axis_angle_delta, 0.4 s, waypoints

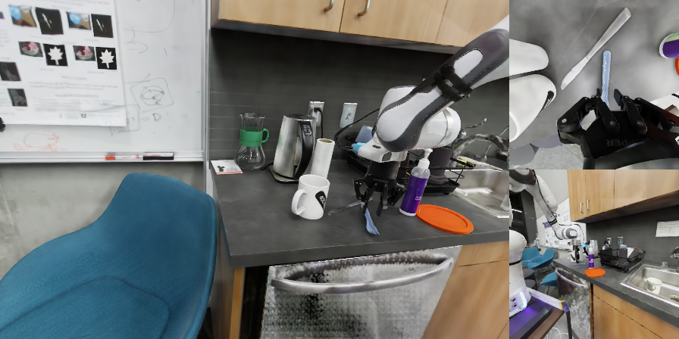R 456 -102 37, 0 0 -100, -73 -69 0, 37. Camera 105 572 410, 75 -54 -38, -55 -83 8

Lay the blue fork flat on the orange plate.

position: 0.2 -0.2 -2.3; rotation: 0.15 0.27 0.95 0.9; gripper: 3.8
